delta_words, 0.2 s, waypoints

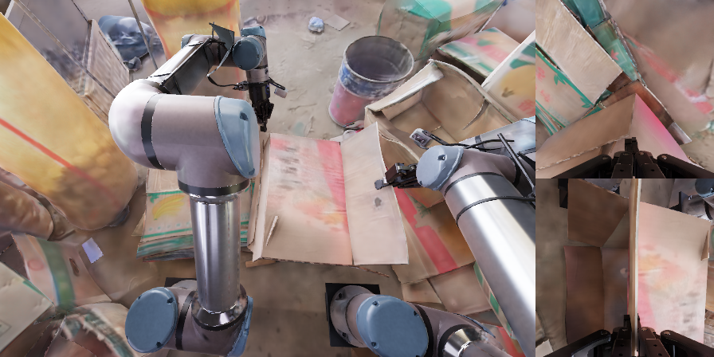R 301 553 238, -60 80 4, -80 -60 4, 4. L -25 681 530, 9 87 -49, 59 35 73, 0. Camera 945, -1 91 42, 100 1 0

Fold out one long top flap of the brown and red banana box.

R right 0 tipaway 0 close 4 L right 7 down 5 ccw 3 tipleft 2 close 1
